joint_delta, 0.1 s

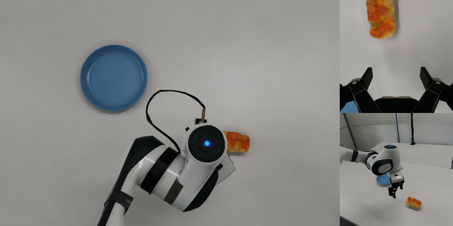R joints -11 2 -15 -121 0 123 66, 495 -241 104, 1 0 -100, -100 4 -1, 88. Camera 464 -177 1195, 11 1 -99, 8 -100 0

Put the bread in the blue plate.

R488534489539512493472500
